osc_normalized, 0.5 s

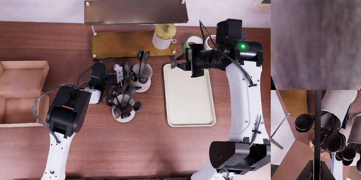R 432 -168 265, 24 66 -71, -91 -11 -41, 11. L 451 -55 49, 9 -99 -6, -100 -9 0, 84. Camera 150 2 864, 29 -5 -96, -1 -100 5

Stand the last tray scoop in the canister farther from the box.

[0.074, 0.284, 0.087, 0.320, 0.413, -0.173, 1.00, 0.000, 0.000, 0.000, 0.000, 0.000, 0.000, -0.49]
